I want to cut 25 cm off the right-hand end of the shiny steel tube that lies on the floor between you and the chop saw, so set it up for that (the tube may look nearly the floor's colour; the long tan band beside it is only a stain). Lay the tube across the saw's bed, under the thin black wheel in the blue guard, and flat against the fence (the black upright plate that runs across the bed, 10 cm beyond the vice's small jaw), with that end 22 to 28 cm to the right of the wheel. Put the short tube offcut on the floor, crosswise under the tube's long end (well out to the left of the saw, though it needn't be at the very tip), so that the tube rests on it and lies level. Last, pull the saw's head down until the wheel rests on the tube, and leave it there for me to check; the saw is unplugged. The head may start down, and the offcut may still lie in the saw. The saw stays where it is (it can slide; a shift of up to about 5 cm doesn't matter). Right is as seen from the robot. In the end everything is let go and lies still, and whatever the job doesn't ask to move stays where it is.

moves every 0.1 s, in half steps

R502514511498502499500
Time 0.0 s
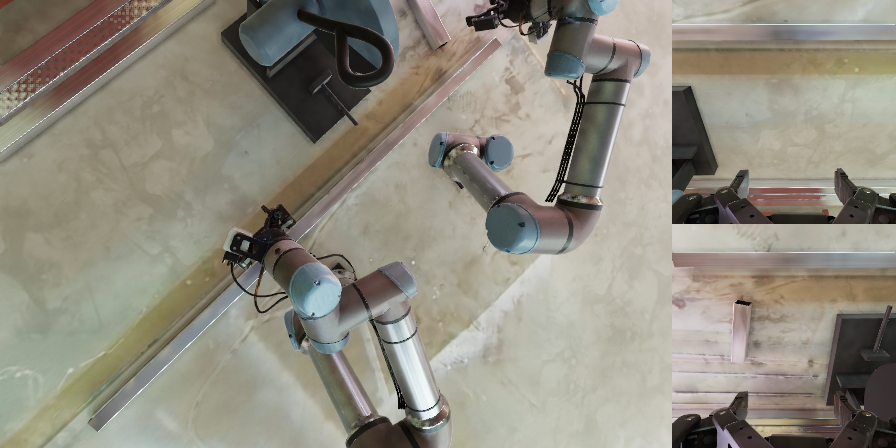C576 R643721386469589533427500432088 L501718249465586536427499431087

R504528522495502496500
R509558549490506493500
R513586571485508489500
R516618598479510485500
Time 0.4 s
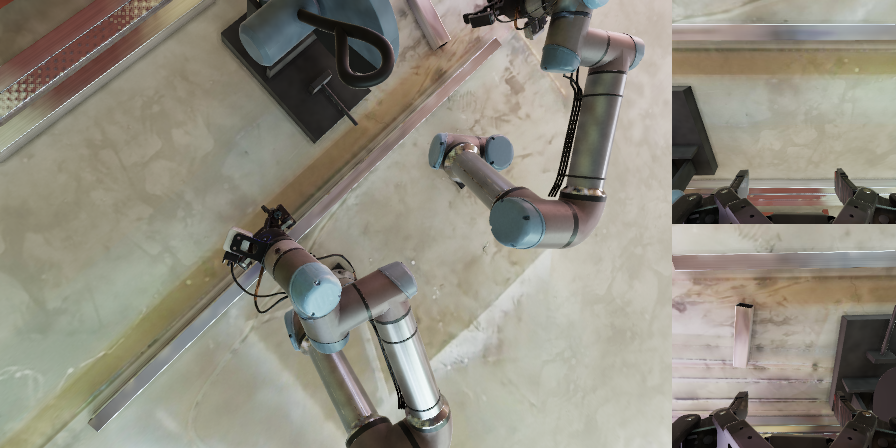C576 R644727391472591531425499433088 L501718249465586536427499431087

R519642617476512482500
R521660631474514479500
R524670638472514477500
R524674641472516477500
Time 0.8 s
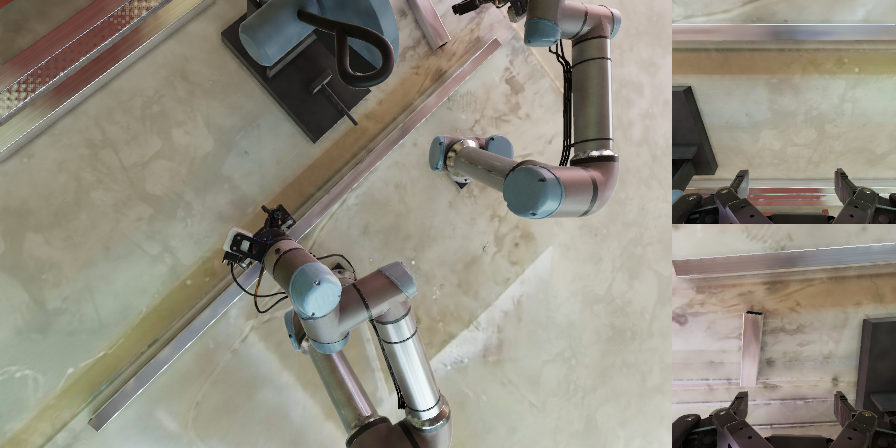C576 R647745406481596522422499438088 L501718249465586536427499431087

R525676644472516477500
R525674646472516477500
R525676646472516477500
R522664637472514480500
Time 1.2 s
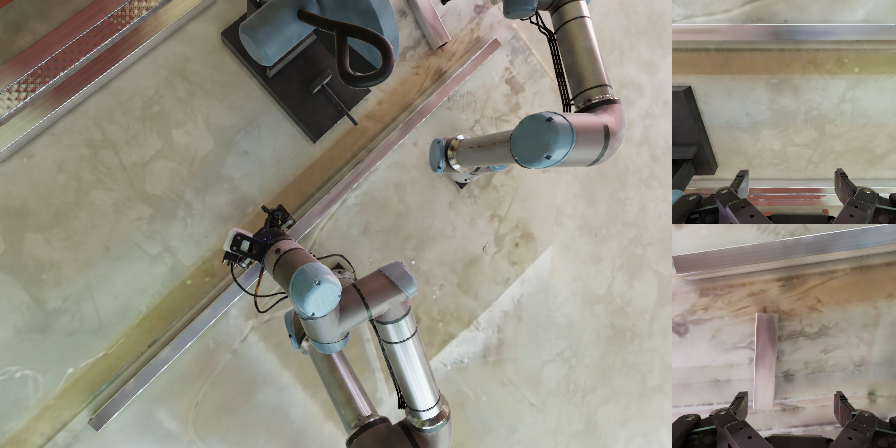C576 R650765423491599511418499443088 L501718249465586536427499431087

R521652626474514481500
R516624600479510485500
R513598581484508488500
R509566553489506492500
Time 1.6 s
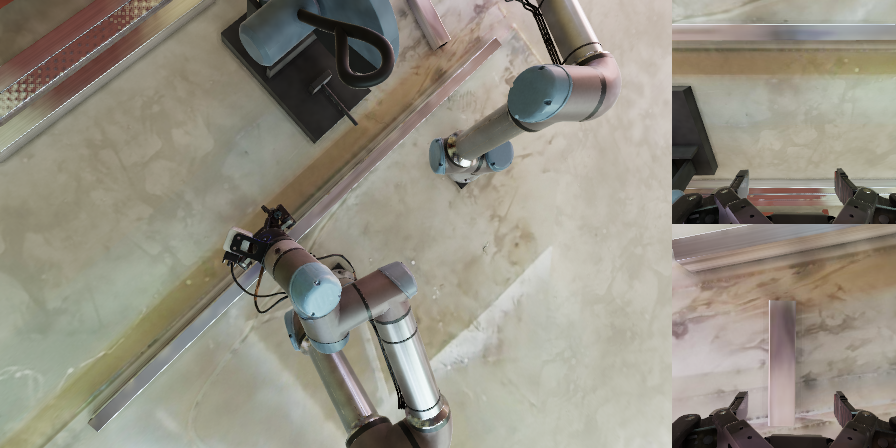C576 R652781436498600502415499447088 L501718249465586536427499431087

R505540533495504494500
R502522518
R500510510
R499504504
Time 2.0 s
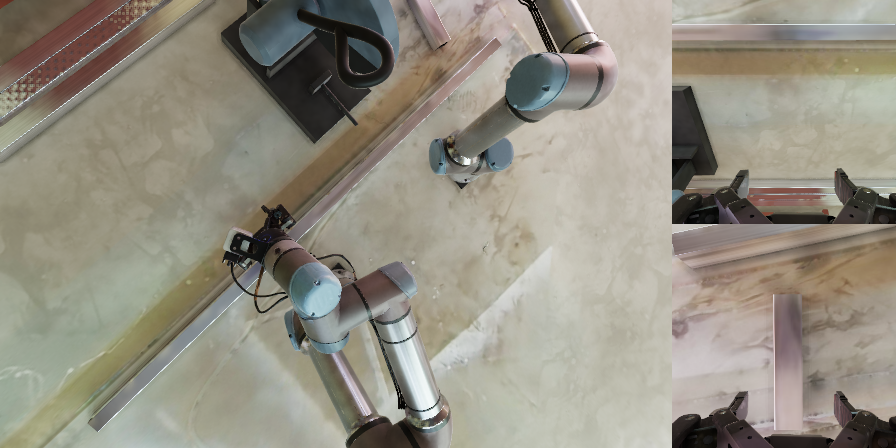C576 R653785439500600500414500448088 L501718249465586536427499431087

hold
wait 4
R502514497
R506530492
R511564481
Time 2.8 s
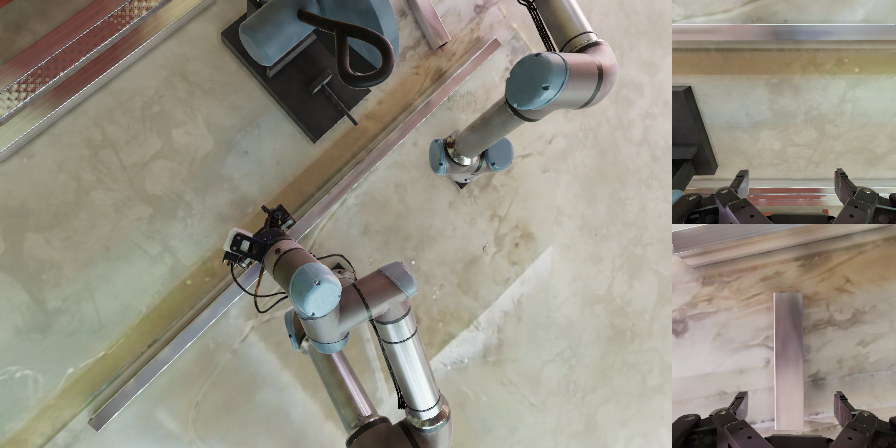C576 R653786439501600500414501448088 L501718249465586536427499431087

R517596470
R519622470499498502494
R519642470499498502494
R515638476499498502485
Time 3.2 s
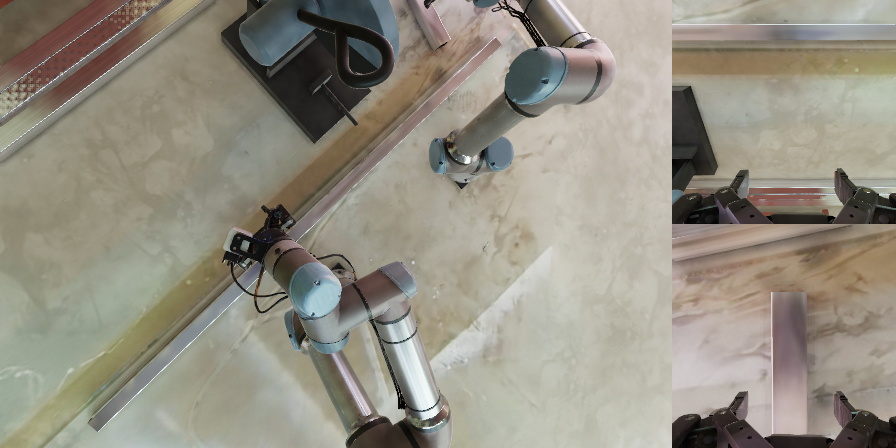C576 R655799436500600500415500448086 L501718249465586536427499431087

R510630483499500502485
R507608487500500500488
R503588492500500500489
R502560494498500499492
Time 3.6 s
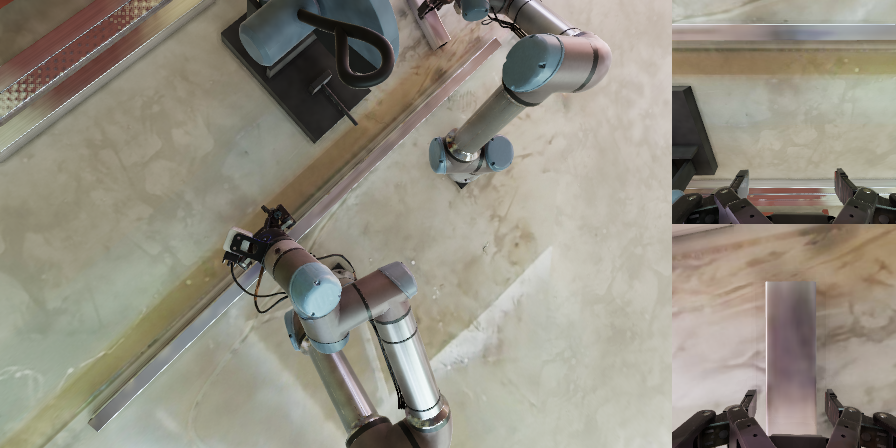C576 R655813435500600500415500448072 L501718249465586536427499431087

R502536497498500499495
R502518497498500499460
R502508497500500500460
R501500496500500500460
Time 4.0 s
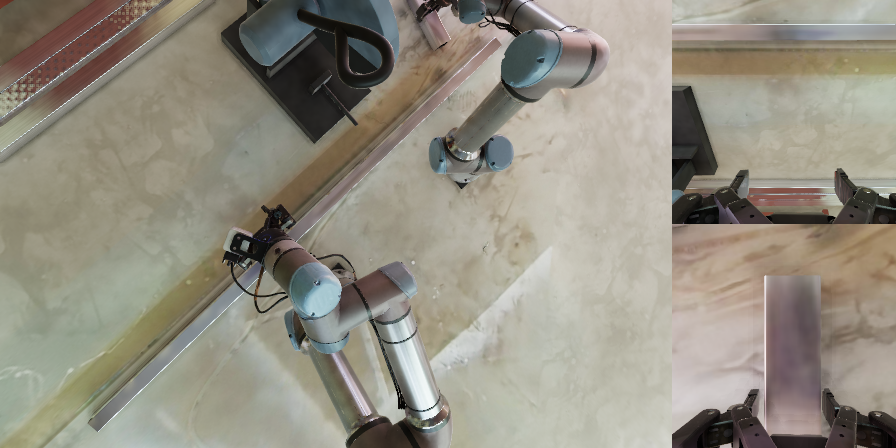C576 R656816435500600500415500448062 L501718249465586536427499431087

R501496496500500500460
R501488496499500502460
R501474496499500502460
R500460497500500500460
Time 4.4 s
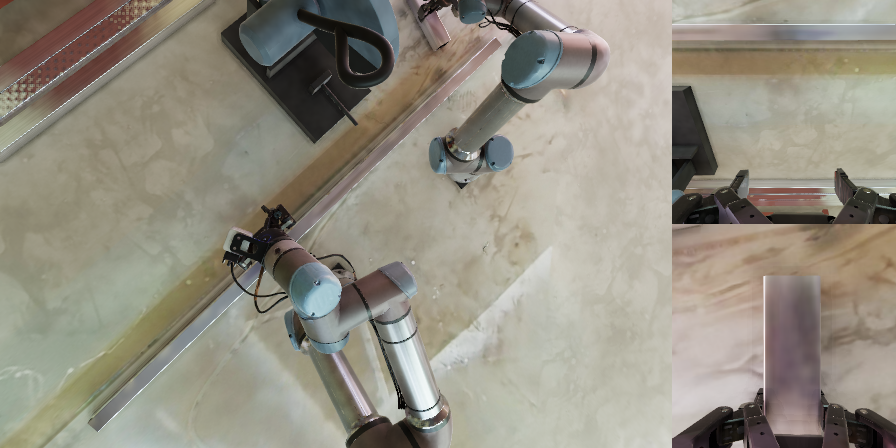C576 R656815434500600499415500448052 L501718249465586536427499431087

R500448500500500500460
R502442501
R502440501
R502446501
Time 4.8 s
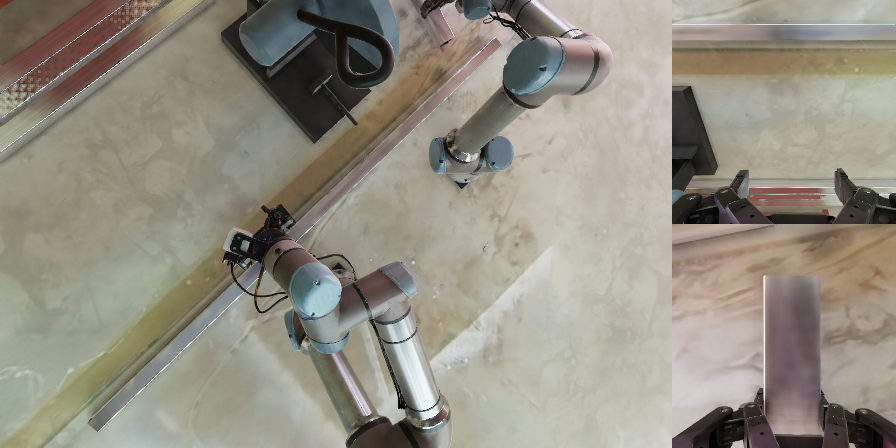C576 R656809434500600499415500448052 L501718249465586536427499431087

R502454501
R502468501
R502478501
R502486501
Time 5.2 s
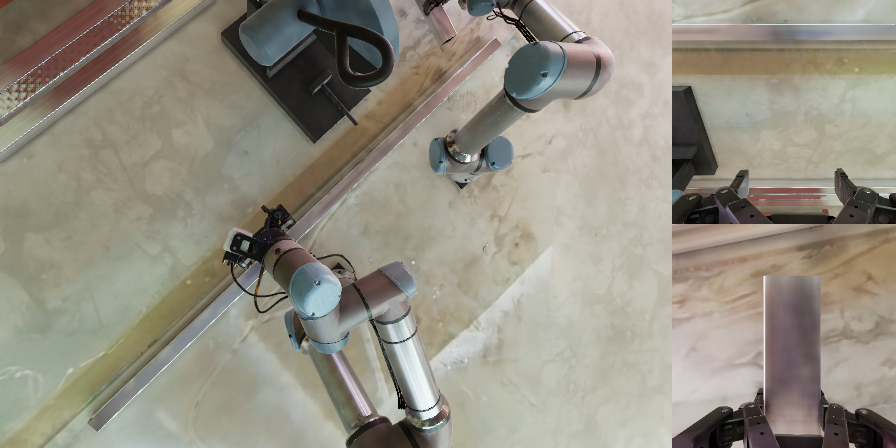C576 R656805434500600499415500448052 L501718249465586536427499431087

R501492498
R501494498
R500496500
R501496498
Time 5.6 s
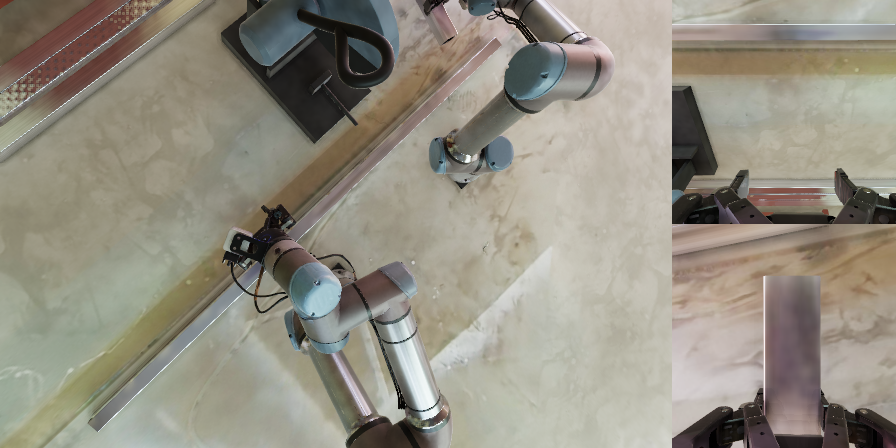C576 R656804434500600500415500448052 L501718249465586536427499431087

hold
hold
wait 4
R497490488500496500490
R493476475500492500490
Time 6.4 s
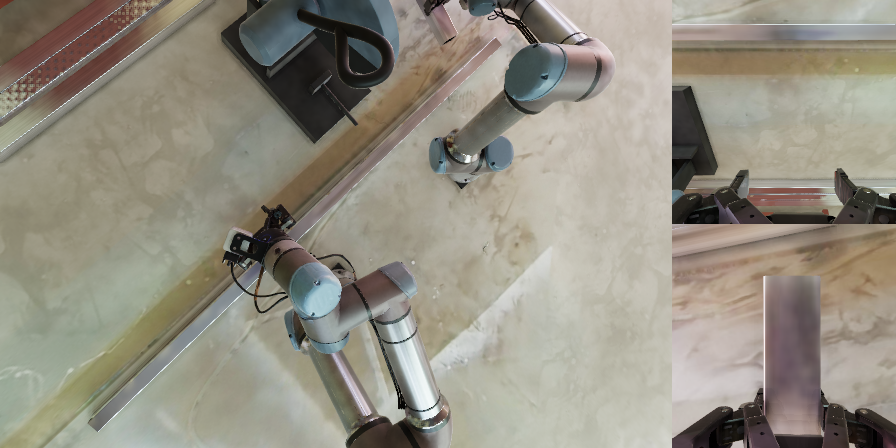C576 R656804434500600500415500448052 L501718249465586536427499431087

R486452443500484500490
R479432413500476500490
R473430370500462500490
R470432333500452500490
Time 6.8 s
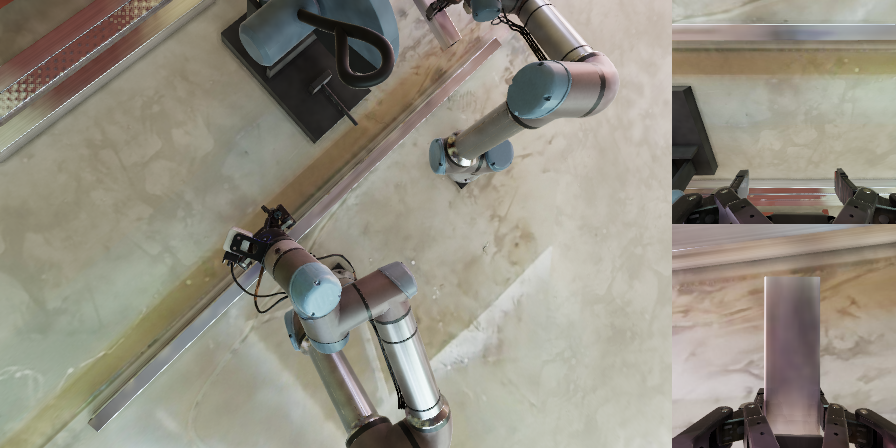C576 R654797424500600500420500440050 L501718249465586536427499431087

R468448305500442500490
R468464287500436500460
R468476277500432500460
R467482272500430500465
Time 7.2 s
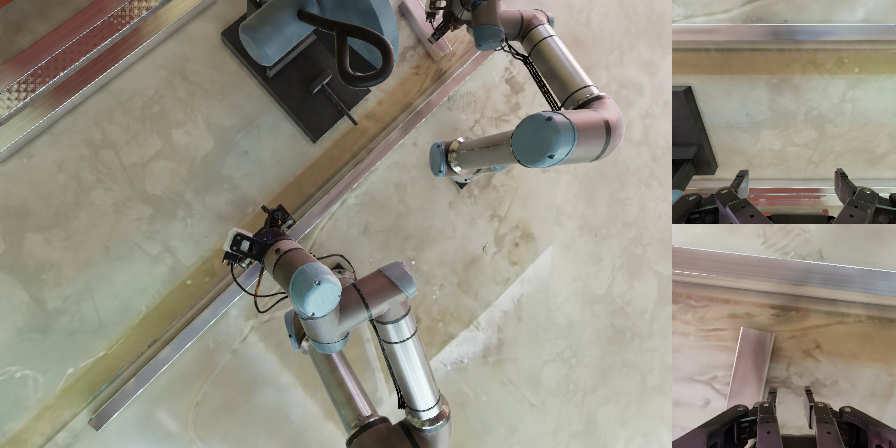C576 R650791400500600500438500422023 L501718249465586536427499431087

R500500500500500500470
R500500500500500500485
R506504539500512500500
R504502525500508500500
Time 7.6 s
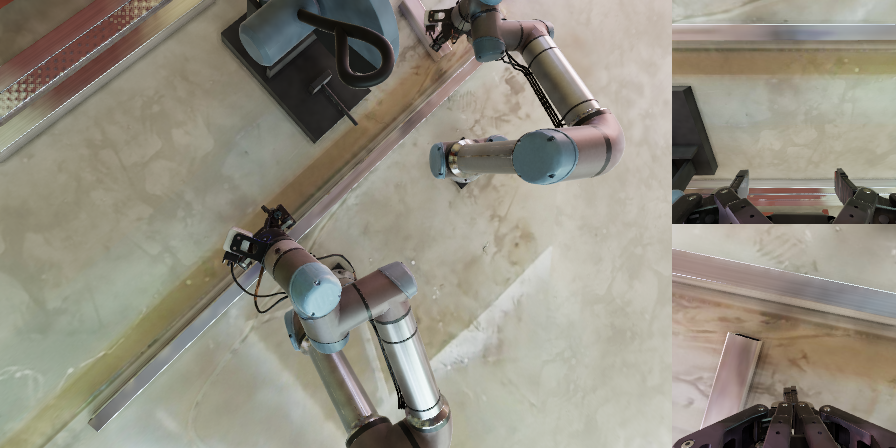C576 R649791395500600500442500419000 L501718249465586536427499431087

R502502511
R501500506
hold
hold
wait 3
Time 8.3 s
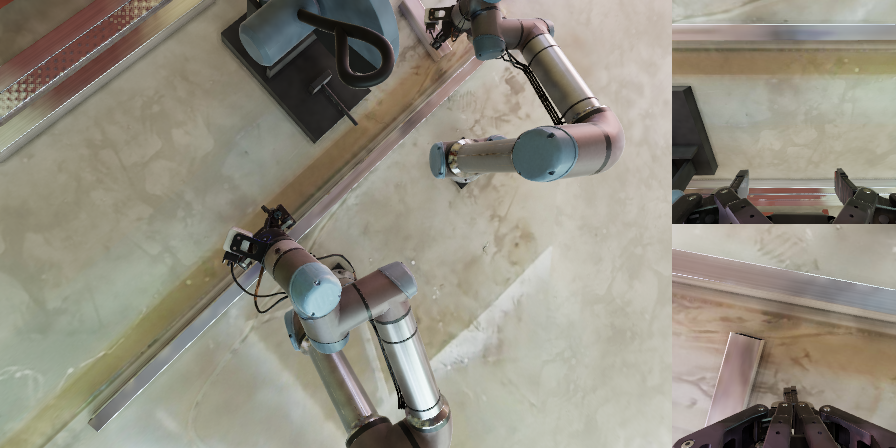C576 R649791396500600500441500420000 L501718249465586536427499431087

hold
hold
R502502514500504500540
R505504528500508500540
R510508554500514500540
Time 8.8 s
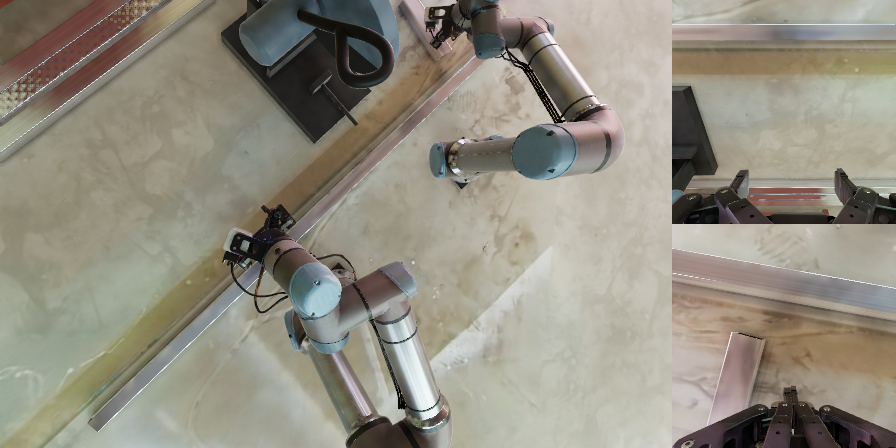C576 R650791398500600500439500420006 L501718249465586536427499431087

R514510579500520500540
R519512597500526500540
R521514608500528500540
R521522611500530500539
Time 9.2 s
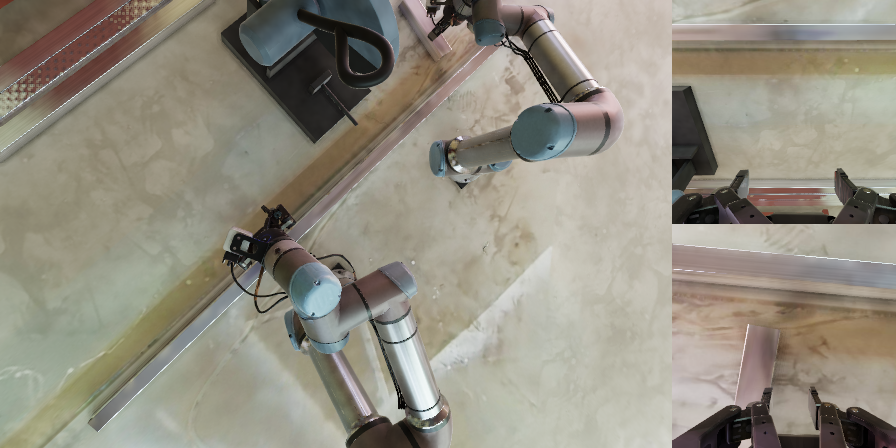C576 R652792408500600499432500427044 L501718249465586536427499431087

R522530610500530500539
R517550593502526501532
R514568577502522501519
R510584551502514501505
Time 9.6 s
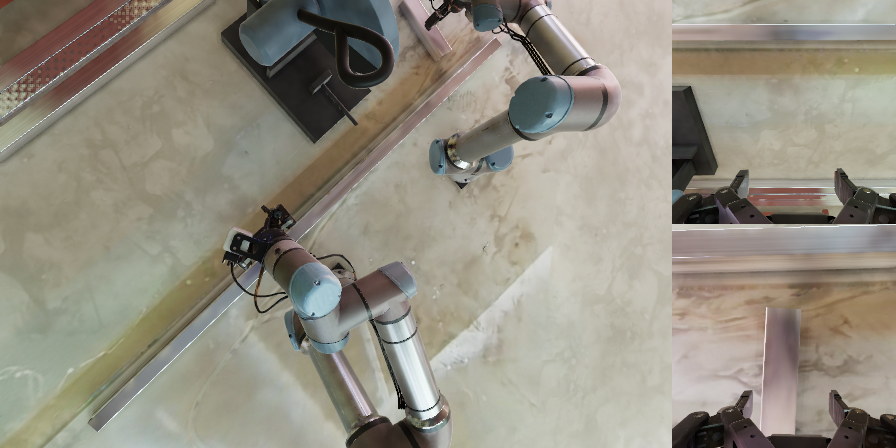C576 R654798420500600500424500435079 L501718249465586536427499431087

R507596532500508500500
R504598518500504500493
R503598507500502500493
R502586501500502500491
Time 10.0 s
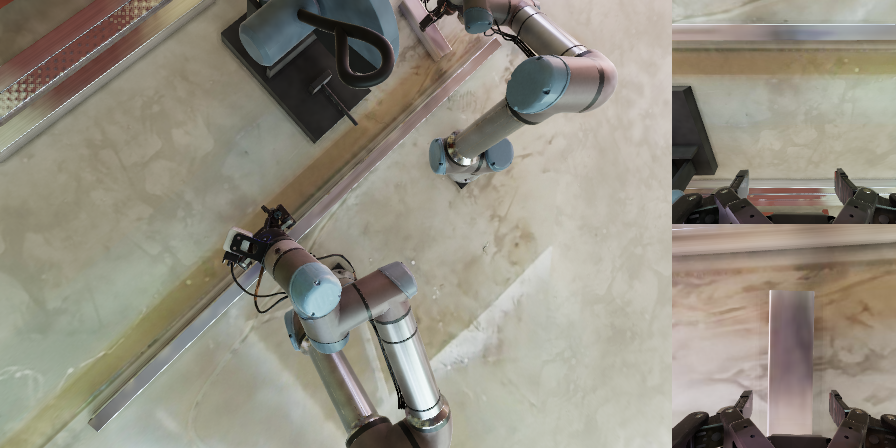C576 R654809423500600500423500437078 L501718249465586536427499431087

R501574498
R500550497500500500493
R500532497500500500495
R500516497500500500460
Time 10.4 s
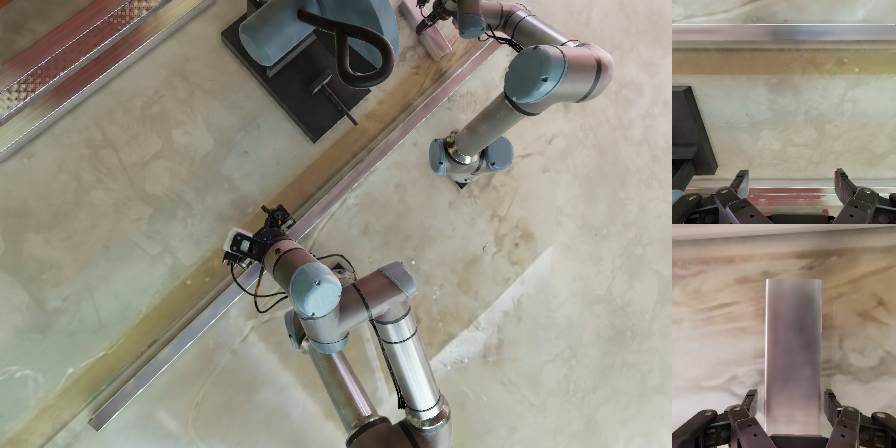C576 R655816423500600500422500437070 L501718249465586536427499431087

R500506497500500500460
R500500497500500500460
R500496497500500500460
R500488497500500500460
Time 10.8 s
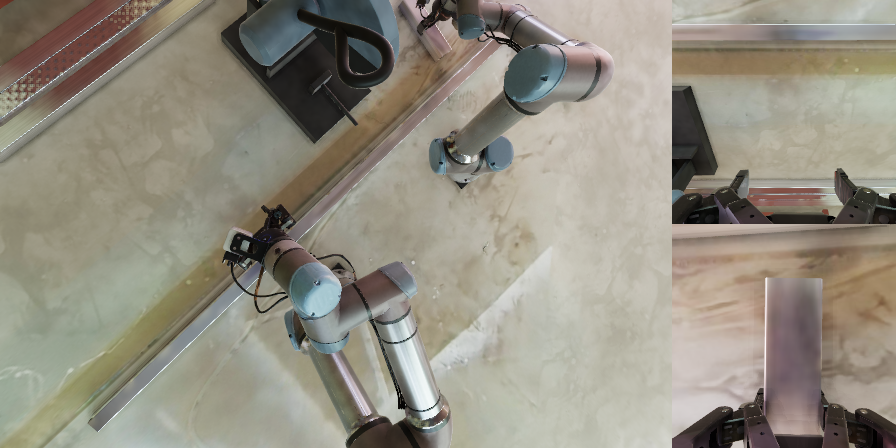C576 R655816423500600500422500437052 L501718249465586536427499431087

R501474496500500500460
R501460498500500500460
R500448500500500500460
R499442502
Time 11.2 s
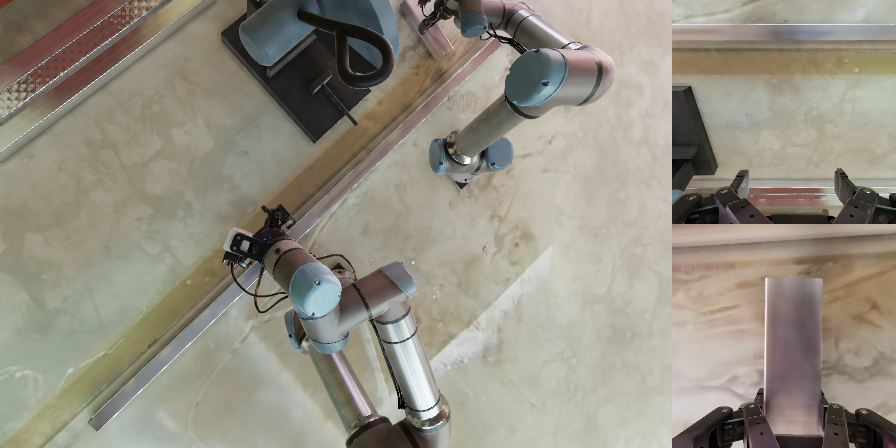C576 R655812423500600499422500437052 L501718249465586536427499431087

R499440502
R499448502
R499456502
R500468500
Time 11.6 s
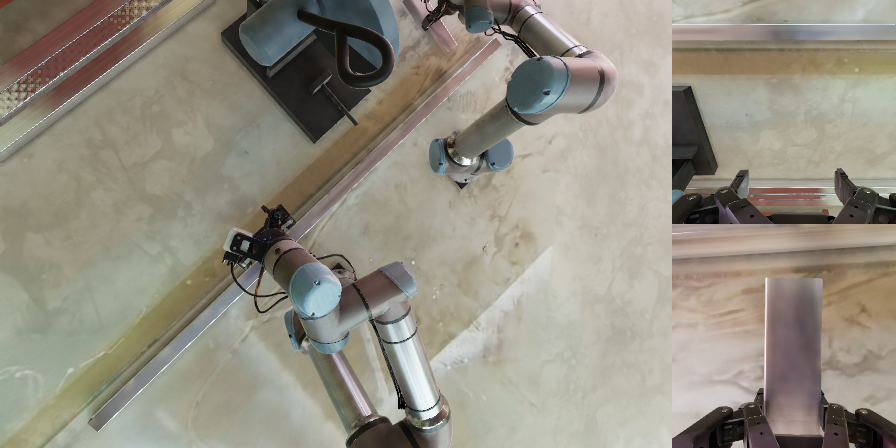C576 R655806423500600499422499437052 L501718249465586536427499431087

R500480500
R500486500
R499492502
R499494502
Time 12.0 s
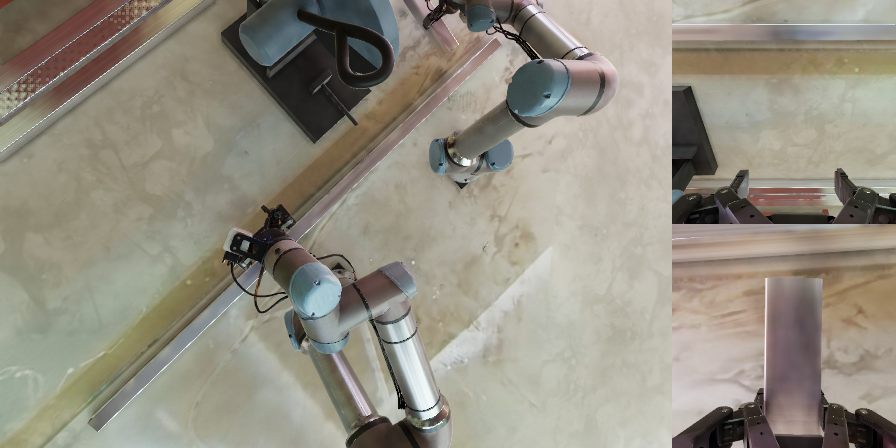C576 R655805423500600499422499437052 L501718249465586536427499431087

R499496502
R499496502
hold
hold
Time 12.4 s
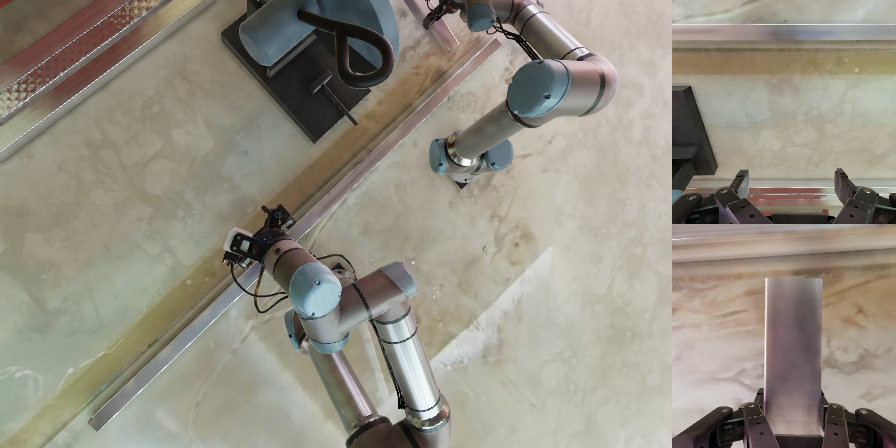C576 R655804423500600499422500437052 L501718249465586536427499431087

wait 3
R498488486500496500490
R494476474500494500490
R487452439500484500490
R480434407500476500490
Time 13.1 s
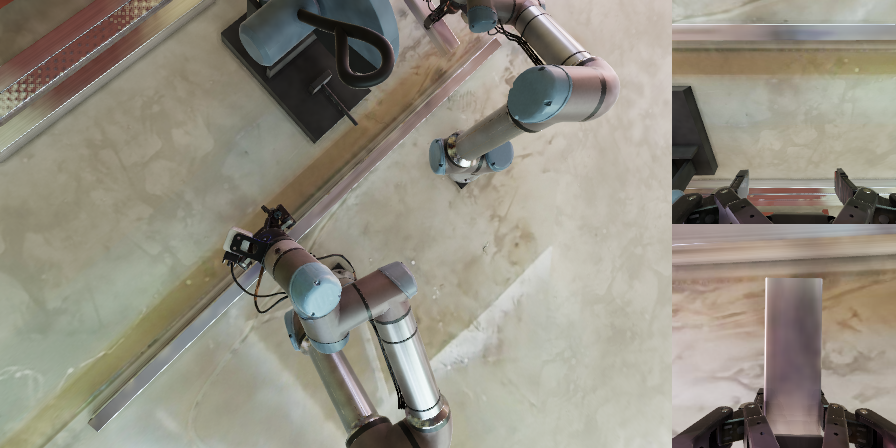C576 R654801420500600500424500435052 L501718249465586536427499431087

R476430362500460500490
R472434327500446500490
R470450299498436499490
R470464281498428499490
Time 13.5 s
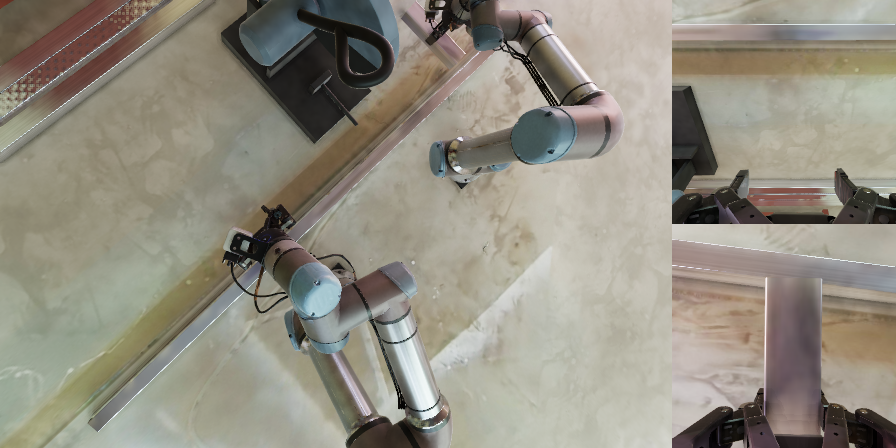C576 R650793401500600500439500421052 L501718249465586536427499431087

R466476273498424499490
R464484269498420499490
R458490268500420500490
R452496269500418500490
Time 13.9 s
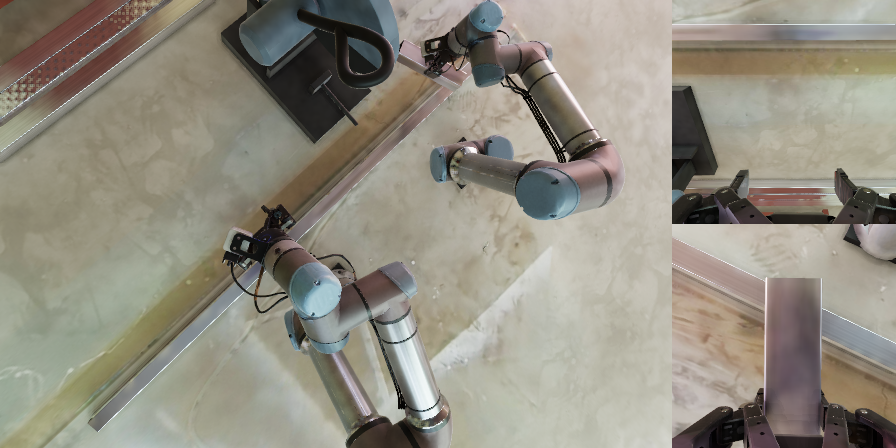C576 R645789374500600500467500405052 L501718249465586536427499431087

R445500271500418500490
R440504272500418500490
R433506275498420499490
R427508275498420499490
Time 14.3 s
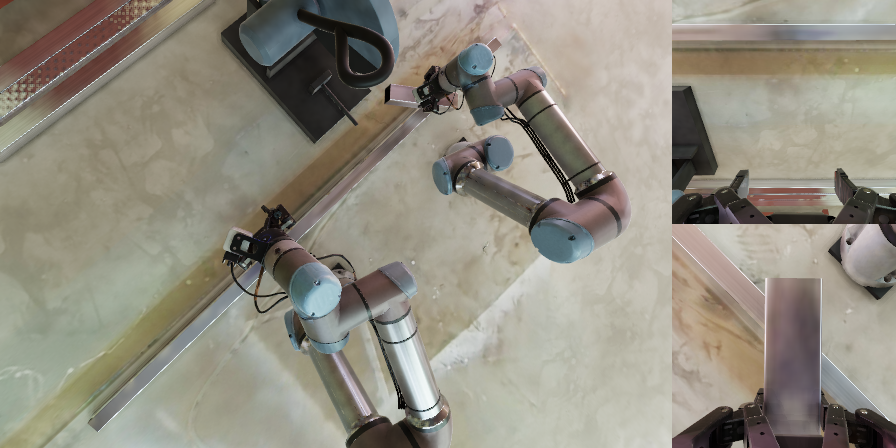C576 R637789347500600501501501400052 L501718249465586536427499431087

R425510276498420499490
R423512278500422497490
R426516277501424498490
R429520277501428498490
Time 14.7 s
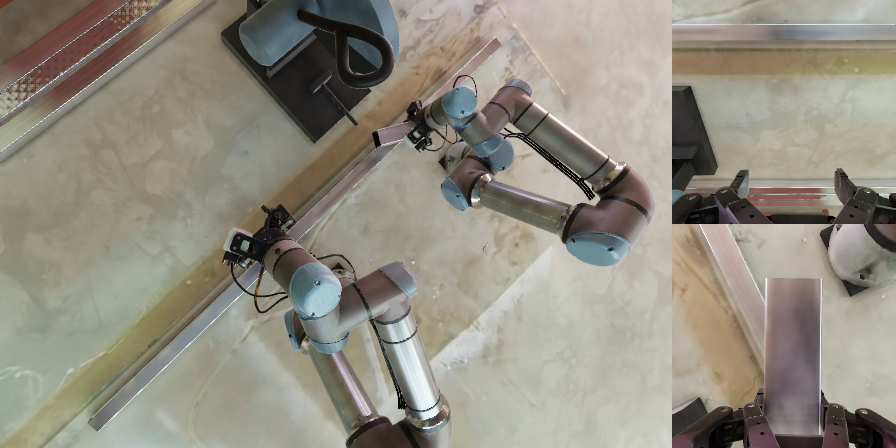C576 R627790320500600501533500406052 L501718249465586536427499431087

R433526275500434500490
R437530275500438500490
R443540277500444500490
R448548278498448499490
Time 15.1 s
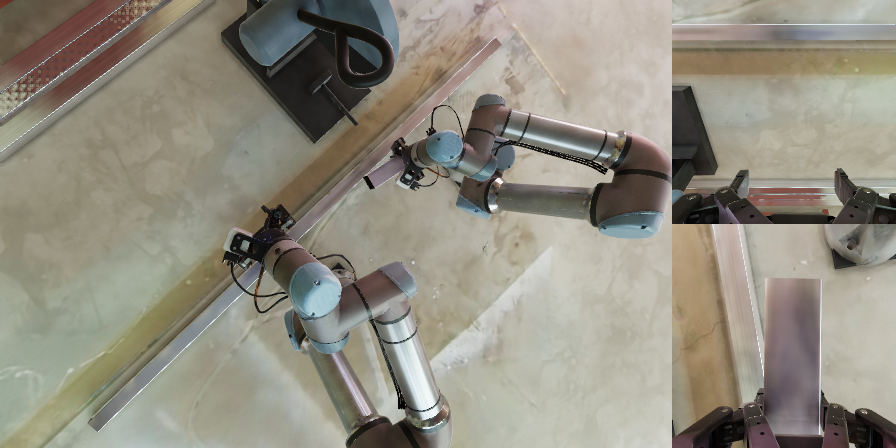C576 R619794293500600501557501418052 L501718249465586536427499431087

R461574314498460499490
R470596350498468499490
R482610401500480500490
R492616440500488500490
